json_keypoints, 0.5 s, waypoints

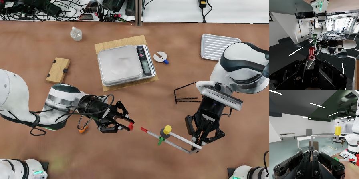R 92 -182 409, -90 45 0, 45 90 -1, 8. L 172 33 354, -45 -83 34, 88 -47 1, 26. Camera 3 0 1023, 42 2 -91, 3 -100 -1
{"right": {"points": [199.0, -235.0, 409.1, 85.4, -193.9, 408.9, 97.8, -169.2, 408.7]}, "left": {"points": [225.5, 131.8, 313.3, 192.3, 21.6, 354.6, 151.6, 43.5, 354.3]}}

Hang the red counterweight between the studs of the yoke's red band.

{"right": {"points": [199.2, -235.0, 409.3, 87.3, -190.5, 409.0, 96.2, -172.6, 408.9]}, "left": {"points": [222.3, 110.9, 313.4, 181.8, 5.1, 354.3, 163.8, 13.8, 354.2]}}
